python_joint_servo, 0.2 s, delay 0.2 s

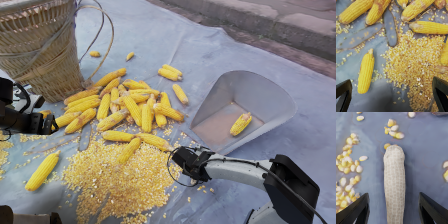R joints 49 90 49 -37 28 67, 249 -180 51, 48 -16 -86, -34 -94 -1, 61. L joints 14 77 99 -84 6 12, 277 399 305, 47 1 -88, 1 -100 -1, 98. Camera -119 -35 798, 70 -2 -72, -1 -100 2
right.servo_j([0.861, 1.567, 0.860, -0.652, 0.484, 1.164])
right.gripper.move(0.061)
left.servo_j([0.240, 1.351, 1.729, -1.465, 0.107, 0.211])
left.gripper.move(0.098)

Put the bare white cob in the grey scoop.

right.servo_j([0.817, 1.637, 0.825, -0.553, 0.469, 1.114])
